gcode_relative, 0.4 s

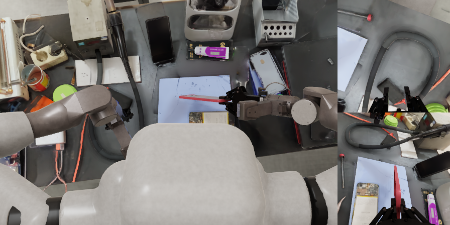R 291 -156 144, 28 77 -58, 94 -9 34, 7. L 255 147 114, 0 -6 -100, -41 91 -5, 28. Camera 31 24 1348, 19 -2 -98, -8 -100 0

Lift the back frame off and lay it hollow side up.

T1 G91 G1 X22.3 Y6.1 Z0.9 A5.5 B34.6 C-24.8 S0.0
T2 G91 G1 X0.6 Y60.0 Z30.8 A0.3 B0.2 C0.2 S56.8
